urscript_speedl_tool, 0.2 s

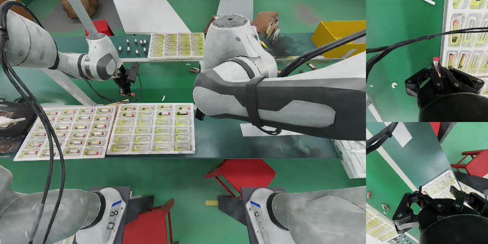R 90 485 296, 0 100 0, -57 0 -82, 88. L -338 635 521, 0 100 0, -2 0 -100, 14. Camera 708, -2 89 45, 100 2 0

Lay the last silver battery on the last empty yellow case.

speedl(in_tool([0.000, 0.000, 0.000, 0.00, 0.00, 0.00]), a=5) # right
rq_move(1) # right
speedl(in_tool([0.099, 0.106, 0.002, 0.01, 0.01, -0.01]), a=5) # left
rq_move(254) # left
